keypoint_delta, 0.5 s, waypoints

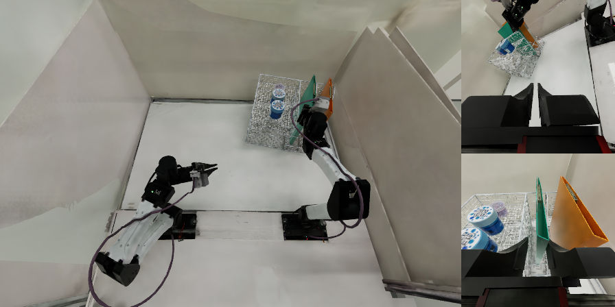R 374 697 620, 24 8 97, 97 0 -24, 39. L -58 710 333, 95 13 28, 17 54 -83, 9. Camera 966, 1 87 49, 100 -1 0

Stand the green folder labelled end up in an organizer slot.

R481489402497498501505498499 L500501501499497503501502495
